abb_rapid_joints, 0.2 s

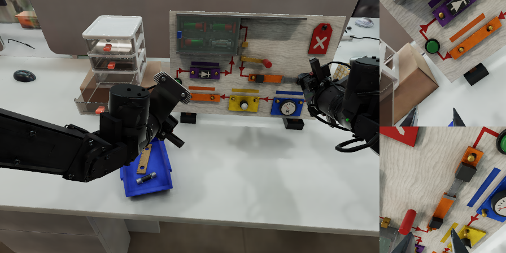R joints 13 88 45 29 2 63, 460 -213 191, 96 16 -25, -14 -48 -86, 33. L joints -34 89 39 35 -24 28, 401 117 149, 94 -16 -29, -30 -79 -53, 31. Camera -30 33 483, 74 3 -67, 5 -100 1
T_ROB_R: MoveAbsJ [12.5,87.8,45.3,29.3,2.0,62.6], vmax, fine, tool0;
T_ROB_R: g_MoveTo 32.6;
T_ROB_L: MoveAbsJ [-33.8,89.2,38.6,34.5,-23.7,27.7], vmax, fine, tool0;
T_ROB_L: g_MoveTo 31.1;

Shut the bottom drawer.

T_ROB_R: MoveAbsJ [18.9,89.2,49.7,25.5,12.2,64.9], vmax, fine, tool0;
T_ROB_R: g_MoveTo 33.5;
T_ROB_L: MoveAbsJ [-31.3,86.4,35.5,35.3,-22.8,22.8], vmax, fine, tool0;
T_ROB_L: g_MoveTo 31.0;
